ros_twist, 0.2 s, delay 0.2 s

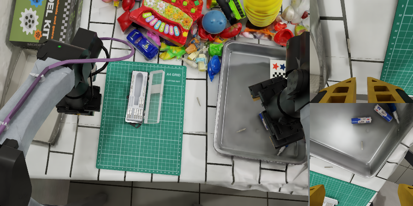R 286 -237 179, -1 0 -100, -90 -44 1, 78. L 277 180 71, -20 6 -98, 5 -100 -8, 8. Camera 143 -13 849, 21 2 -98, 10 -99 0

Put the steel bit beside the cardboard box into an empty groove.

right_twist: {linear: {x: 0.000, y: 0.000, z: 0.000}, angular: {x: 0.00, y: 0.00, z: 0.00}}
right_gripper: {position: 0.078}
left_twist: {linear: {x: -0.013, y: 0.020, z: -0.034}, angular: {x: 0.03, y: -0.08, z: 0.02}}
left_gripper: {position: 0.007}
